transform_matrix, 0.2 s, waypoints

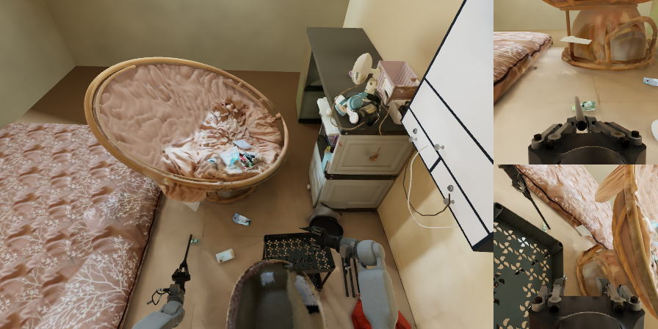R 549 -181 404, 46 77 -43, 67 2 74, 47. L 510 400 106, 92 9 -37, 9 -100 -1, 13. Camera -51 34 1489, 68 4 -73, 6 -100 0
right matrix: -0.582 0.670 0.461 0.549 0.633 0.018 0.774 -0.181 0.510 0.742 -0.434 0.404; gripper: 0.047
left matrix: 0.370 0.092 0.924 0.510 0.023 -0.996 0.091 0.400 0.929 -0.013 -0.370 0.106; gripper: 0.013

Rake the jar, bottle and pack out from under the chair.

right matrix: -0.584 0.669 0.460 0.549 0.632 0.020 0.774 -0.181 0.509 0.743 -0.435 0.404; gripper: 0.048
left matrix: 0.374 0.170 0.912 0.535 0.062 -0.985 0.159 0.368 0.925 -0.003 -0.379 0.108; gripper: 0.000
